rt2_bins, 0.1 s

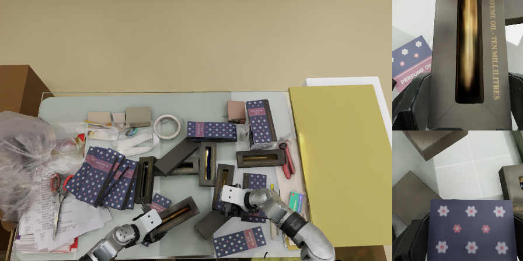R 261 -87 88, 12 65 -75, 98 -19 -1, 61. L 197 108 80, 28 -60 -75, -89 -46 3, 56. Camera 77 8 1117, 38 -2 -92, -2 -100 1

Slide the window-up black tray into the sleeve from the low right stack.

0 124 135 128 129 128 142 81 127 132 129 127 129 113 94
